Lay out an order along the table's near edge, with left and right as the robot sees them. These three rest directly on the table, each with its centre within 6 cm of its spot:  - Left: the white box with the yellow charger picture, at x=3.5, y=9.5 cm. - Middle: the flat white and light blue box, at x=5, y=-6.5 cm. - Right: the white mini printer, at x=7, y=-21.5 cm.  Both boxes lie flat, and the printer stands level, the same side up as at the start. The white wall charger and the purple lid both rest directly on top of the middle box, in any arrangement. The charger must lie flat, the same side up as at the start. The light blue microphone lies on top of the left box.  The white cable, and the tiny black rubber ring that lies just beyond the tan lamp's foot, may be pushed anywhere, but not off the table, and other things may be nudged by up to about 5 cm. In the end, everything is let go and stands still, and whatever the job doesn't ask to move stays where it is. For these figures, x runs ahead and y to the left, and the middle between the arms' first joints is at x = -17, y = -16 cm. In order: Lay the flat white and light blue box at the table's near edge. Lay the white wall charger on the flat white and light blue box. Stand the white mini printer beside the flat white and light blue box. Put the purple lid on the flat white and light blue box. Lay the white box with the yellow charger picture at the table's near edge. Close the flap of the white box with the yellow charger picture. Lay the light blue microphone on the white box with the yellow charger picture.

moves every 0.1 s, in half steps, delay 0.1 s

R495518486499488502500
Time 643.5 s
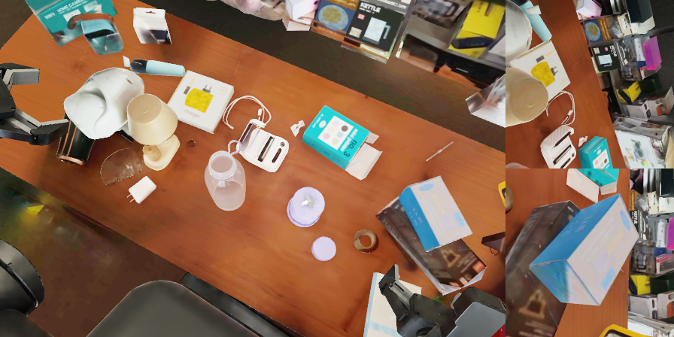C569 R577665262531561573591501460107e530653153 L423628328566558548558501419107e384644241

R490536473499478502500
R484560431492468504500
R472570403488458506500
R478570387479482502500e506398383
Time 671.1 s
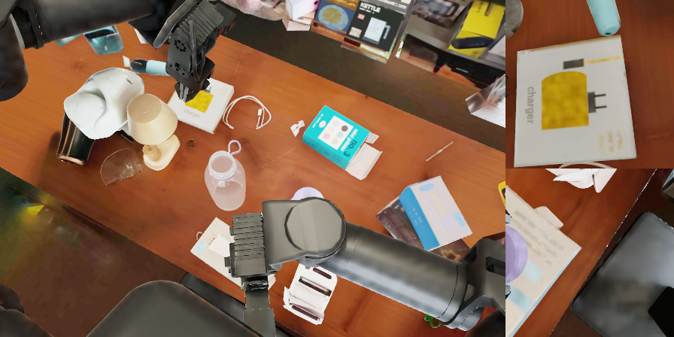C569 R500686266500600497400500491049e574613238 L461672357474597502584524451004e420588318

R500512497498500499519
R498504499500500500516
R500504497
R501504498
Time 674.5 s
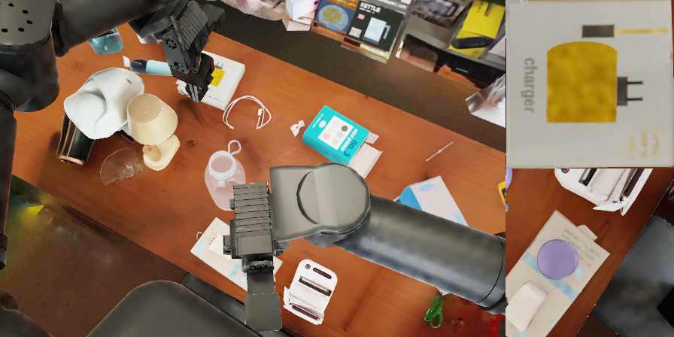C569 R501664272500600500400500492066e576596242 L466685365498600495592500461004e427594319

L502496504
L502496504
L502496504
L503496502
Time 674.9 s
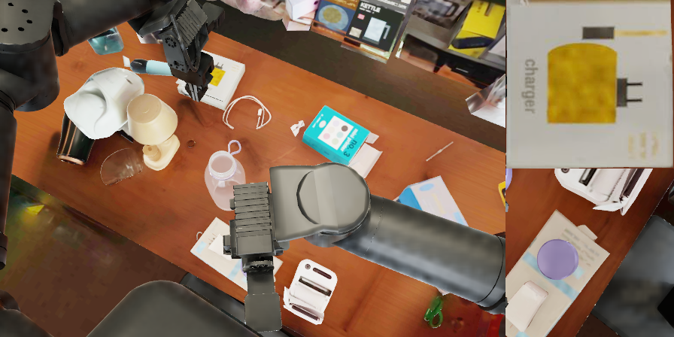C569 R501664272500600500400500492066e576596242 L466685366498600495592500461004e427594319

L502498501e490496500
hold
hold
hold
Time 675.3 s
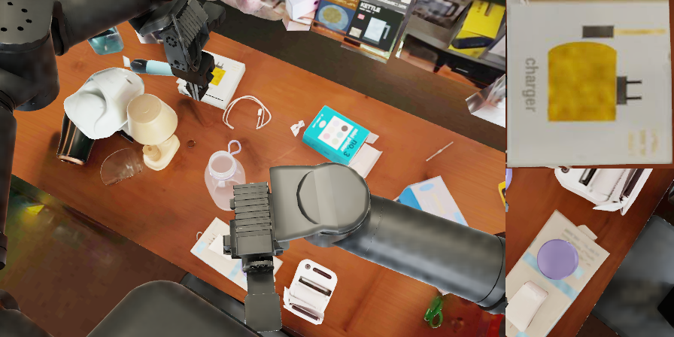C569 R501664272500600500400500492066e576596242 L466684366498600495592500461004e426594319

hold
L500502497506500499533
L499502494510500497533
L503504485516500492522
L510506480523500489506
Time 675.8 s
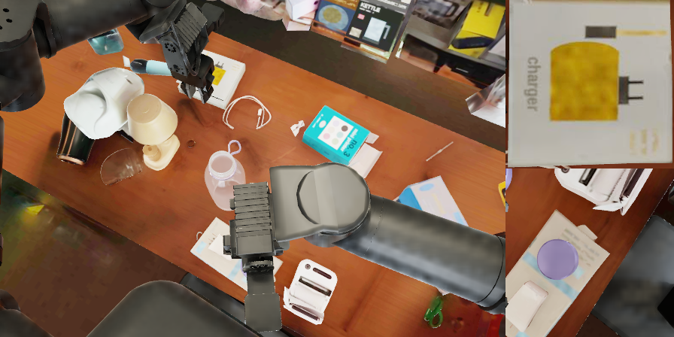C569 R501664272500600500400500492066e576596242 L467685366500600501592501461032e420593318

L517512470531500485500
L528516466539500481500
L534518460540502482500
L537520460537502483500
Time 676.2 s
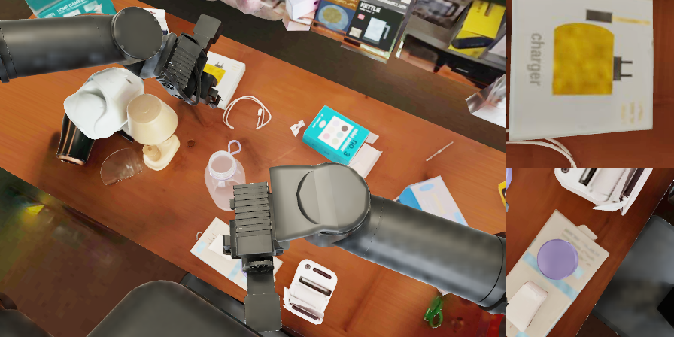C569 R501664272500600500400500492066e576596242 L473687362512594532593501462035e402595312

L534522468525502486500
L525524476515502493500
L513518492507500498500
L508516499e507518500
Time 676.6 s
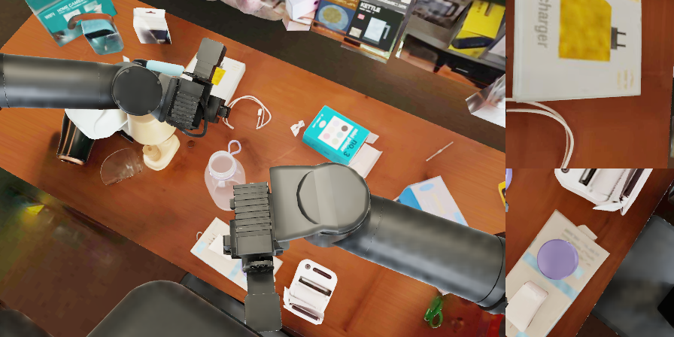C569 R501664272500600500400500492066e576596242 L479688359520587546592499462035e398599310

L502516507e509516501
L501516506
L500500503
L499482502
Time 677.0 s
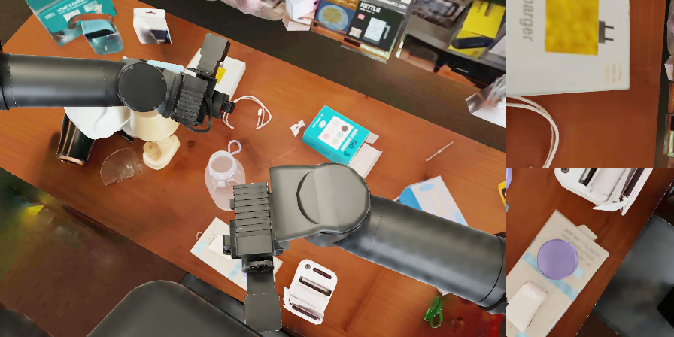C569 R501664272500600500400500492066e576596242 L480688362519587545593499462035e399599310

L505458511
L509440519
L511440525
L513444529
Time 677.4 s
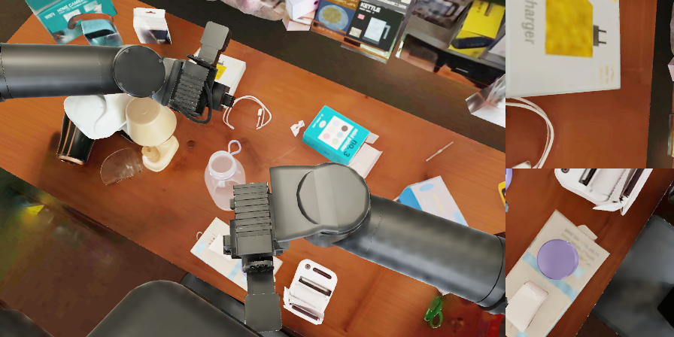C569 R501664272500600500400500492066e576596242 L481679364519588544592499462035e399597311

L509466521
L507486510
hold
hold
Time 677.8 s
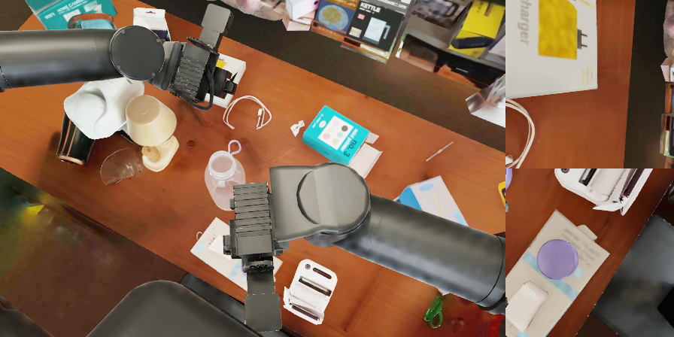C569 R501664272500600500400500492066e576596242 L482675367519587545593499462035e400596312

hold
L505524506499500502491
L509550511499498502491
L509564514500498503493
L508568516
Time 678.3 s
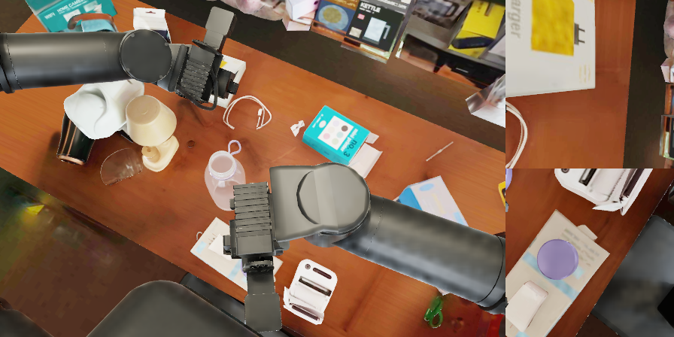C569 R501664272500600500400500492066e576596242 L484682370518587545593500463027e404598313

L508556516
L505548514
L501528508500498500474
L497512500500498500474e502514497
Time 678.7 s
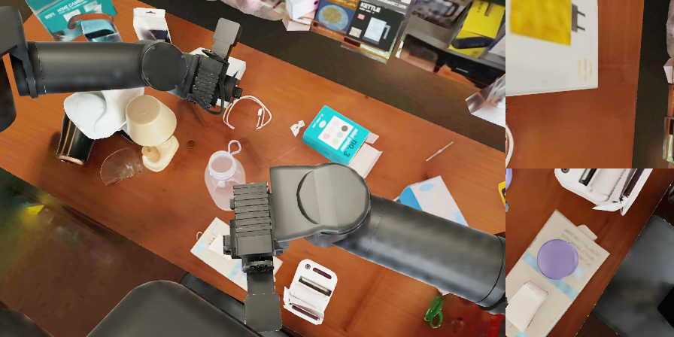C569 R501664272500600500400500492066e576596242 L485691373518587545593500464015e409601314

L498504499500500500485
L500504497499500502494
L497504498
L497504498
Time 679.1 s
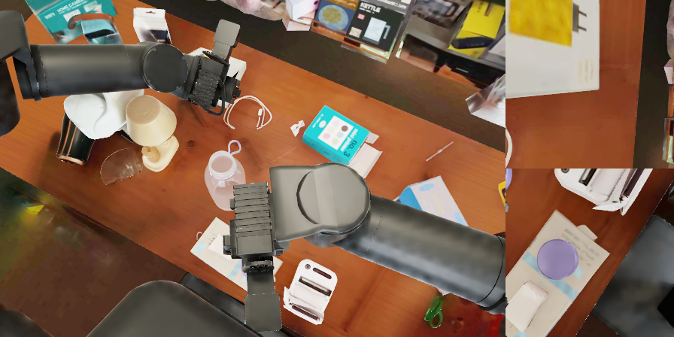C569 R501664272500600500400500492066e576596242 L486691373518587546593500464006e409602314

L498504499
L504480495
L508454493
L516438499
L519434504
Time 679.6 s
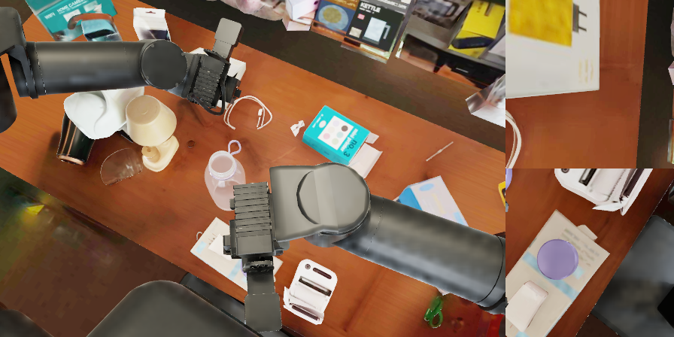C569 R501664272500600500400500492066e576596242 L486685371516588544593501464006e408601314

L512460504
L506480505
L500492503
L503492502
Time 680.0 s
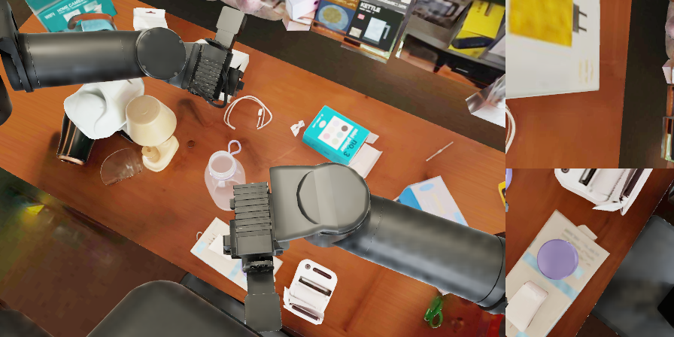C569 R501664272500600500400500492066e576596242 L487681371517588545593501464006e407599314

L503492502
L503494502
L503494502
hold
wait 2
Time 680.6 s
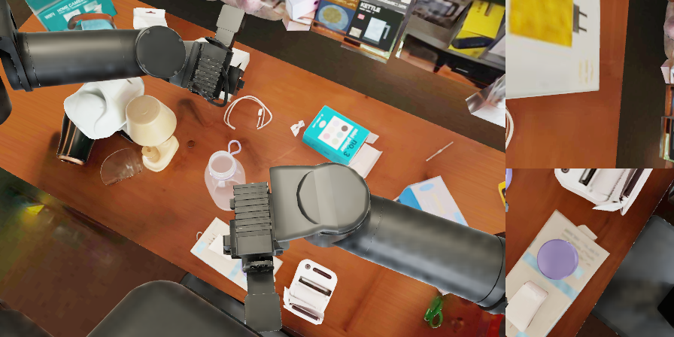C569 R501664272500600500400500492066e576596242 L488680371517588545593501464006e407598314

hold
L491480491500504500496
L483458483500510500496
L473426476501516498496
L466406468501520498496
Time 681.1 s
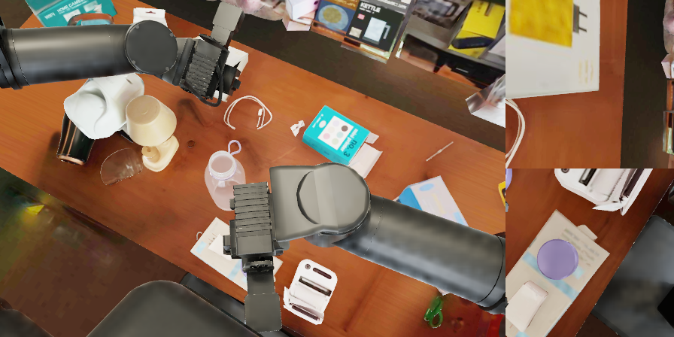C569 R501664272500600500400500492066e576596242 L485673367520588543590501457006e401595312

L460398463502522497496
L458398459502524497496
L451404455501526498496
L450406453501528498496
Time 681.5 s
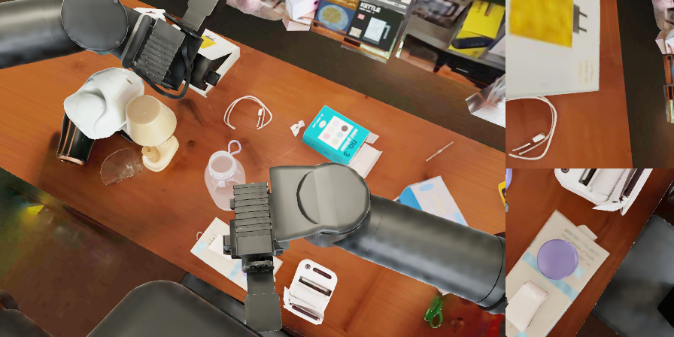C569 R501664272500600500400500492066e576596242 L476654357528588538580500440006e388588305

L439420448501532498496
L433432443504536498496
L420458444504536498496
L418476443503538500496
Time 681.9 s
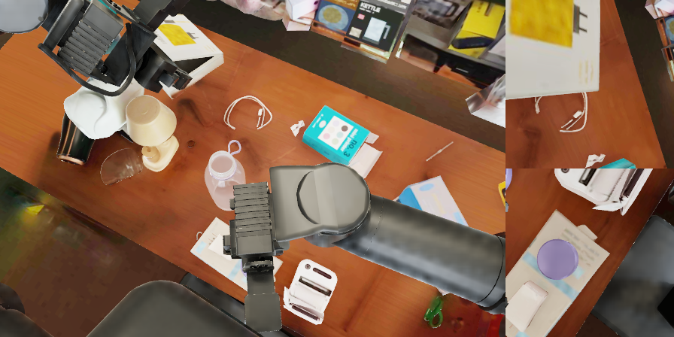C569 R501664272500600500400500492066e576596242 L463641345539587529561499421006e375584293

L422486448502534501496
L430484454501530498496
L435480457501526498496e454484417
L439476458500526500496e461476414
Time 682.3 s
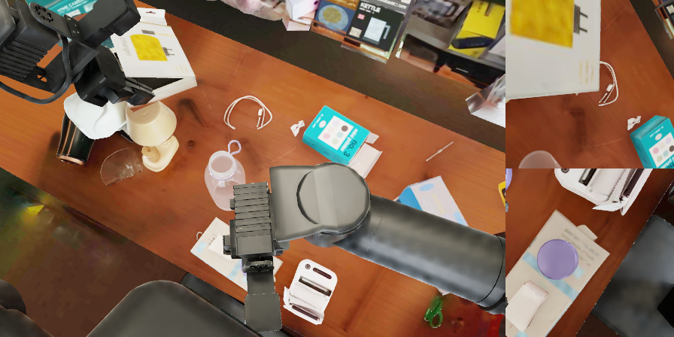C569 R501664272500600500400500492066e576596242 L449637335546587520540500408006e364583277

L437480447499530504496
L439478438499532502496
L448484422500538500496
L452498406500542503496
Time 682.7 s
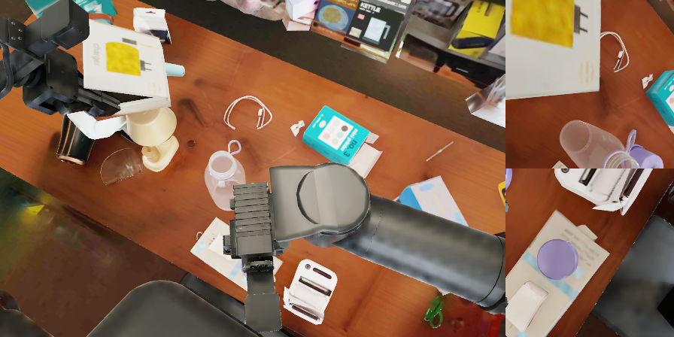C569 R501664272500600500400500492066e576596242 L439632324549587509518500402006e359579261

L472528393498540503496
L486548393496538502496e502468410
L498566397494534501496e506468435
L501580404494528501496
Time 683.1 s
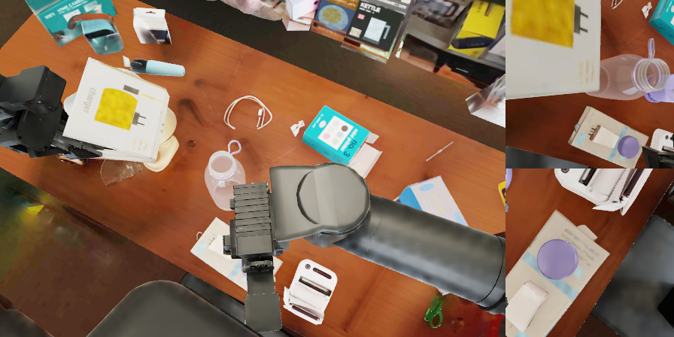C569 R501664272500600500400500492066e576596242 L434639302548588494484502401006e357574241

L507592416494524501496
L508598424494522501496
L509604437493518500496
L509608444493514500496e500492564
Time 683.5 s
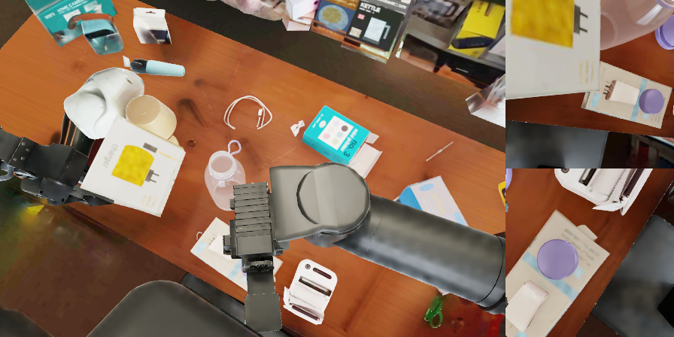C569 R501664272500600500400500492066e576596242 L436658290546588487469503405006e357572242

L506612455493510500496e503502581
L502616457492508501496
L500604470494506501496
L501590476494504501496
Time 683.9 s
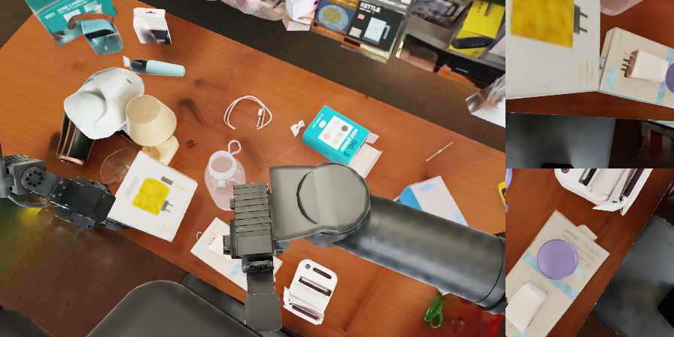C569 R501664272500600500400500492066e576596242 L437680284546588484464502407006e358575255

L499568484
L499552487
L499528492497502500524e508506530
L500510490497502500524e504498515
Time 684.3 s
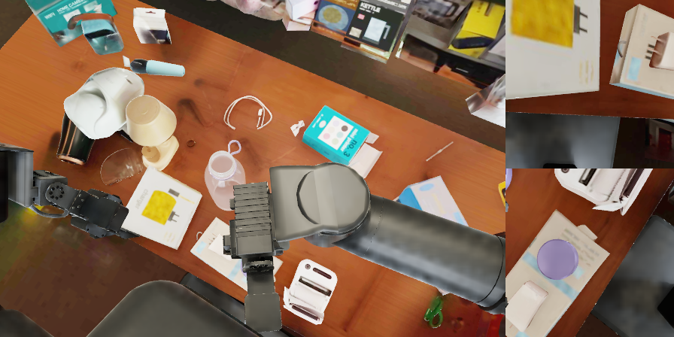C569 R501664272500600500400500492066e576596242 L437690283545588483463501407010e359579264

L499502492497502500517
L498502493497500500505
L498502496
L498502496
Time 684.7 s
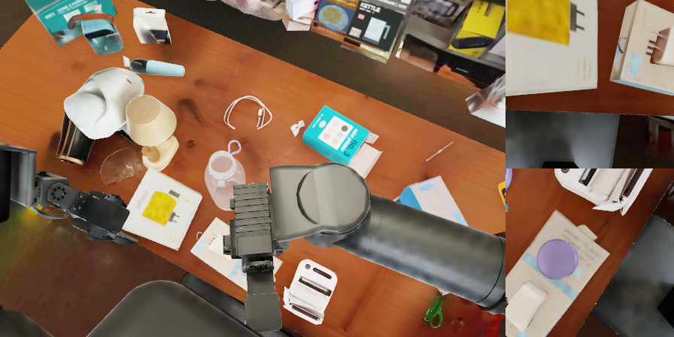C569 R501664272500600500400500492066e576596242 L437690283545587482463500407028e359579265

L498502496
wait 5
L489478505
L479458509
L476440527
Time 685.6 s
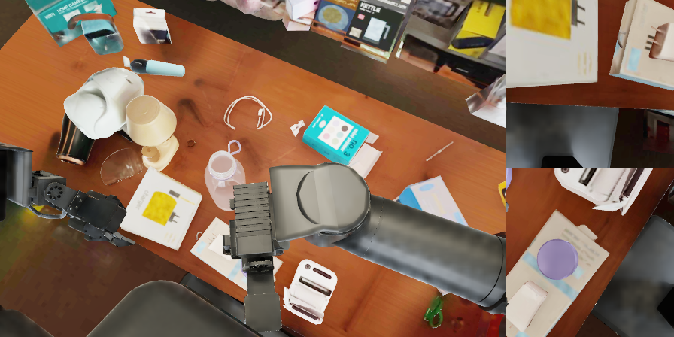C569 R501664272500600500400500492066e576596242 L435687282545587480462498407028e359577262

L480430535
L484424543
L485424541
L505430524e502466470
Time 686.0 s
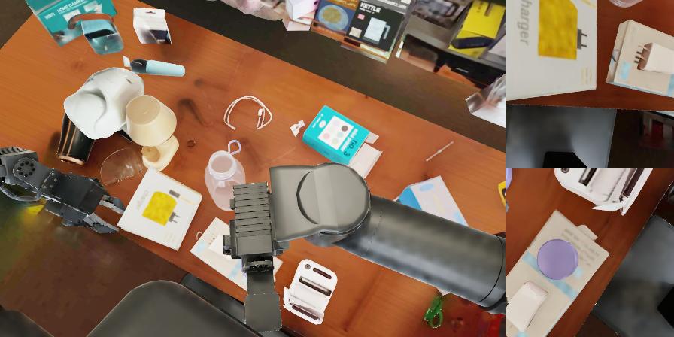C569 R501664272500600500400500492066e576596242 L431672288545587480463498407028e358571253

L526434504e504468478
L543454485
L551474481
L553504482
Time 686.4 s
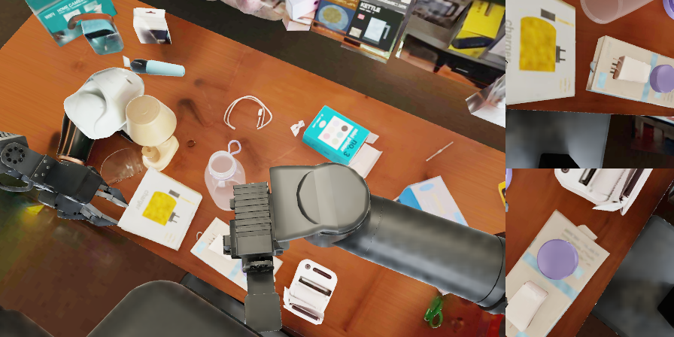C569 R501664272500600500400500492066e576596242 L439663286545587481464499407028e358569252

L548528485
L521558491
L497580498
L478590503e512518558
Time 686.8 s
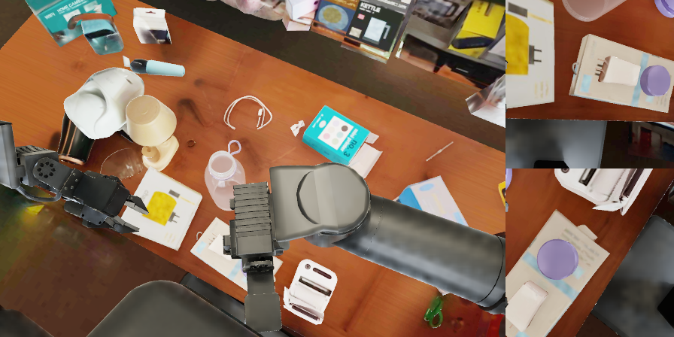C569 R501664272500600500400500492066e576596242 L444671286545587483463501407028e359572259

L473590503e513520557
L476568499
L485542497
L496518499
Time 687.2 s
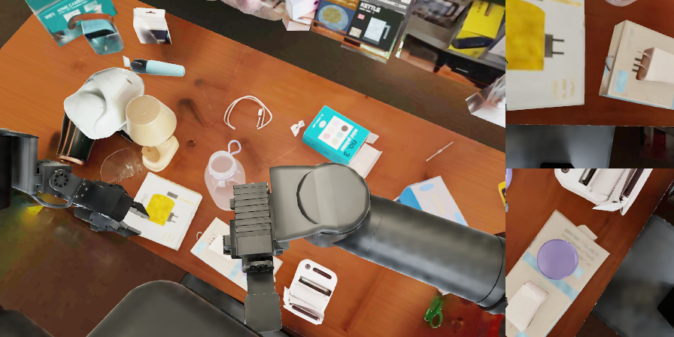C569 R501664272500600500400500492066e576596242 L440687287545587482463500407028e361576269

L498506499
hold
hold
L502482504
L504464505
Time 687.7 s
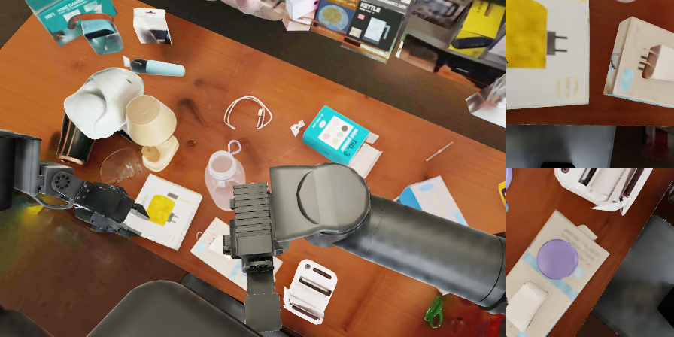C569 R501664272500600500400500492066e576596242 L440687286545587481463499407028e361578270

L533458536503502510536
L560460564503502520536
L592456587503506522525
L600458600504506525508
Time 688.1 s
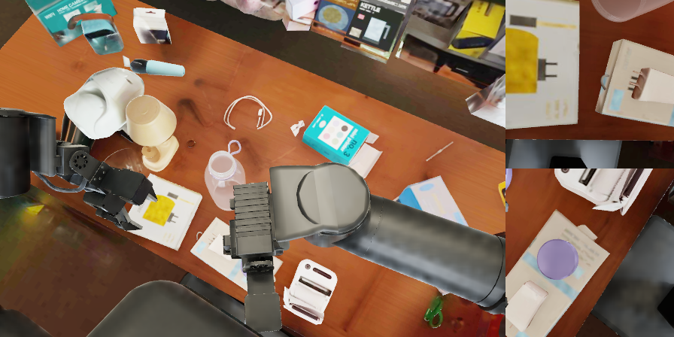C569 R501664272500600500400500492066e576596242 L447680296531593479464491407062e367583279

L605456611504506525500
L601454613503504527500
L585452621504502525500
L568450624504500525500e617532578
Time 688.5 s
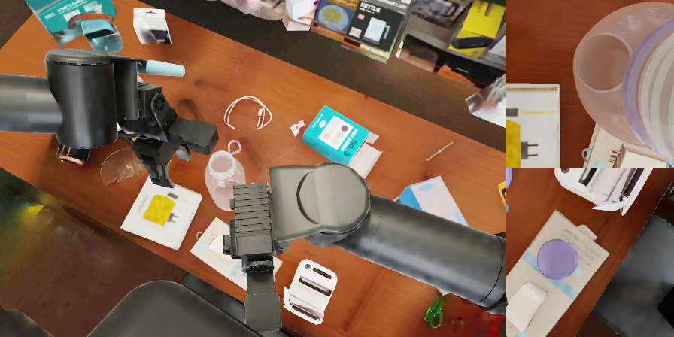C569 R501664272500600500400500492066e576596242 L464672318509597478464483408064e386594302

L538456632503496522500e590514553
L523462628502494514500
L498474638507490508500
L489482641510490500500
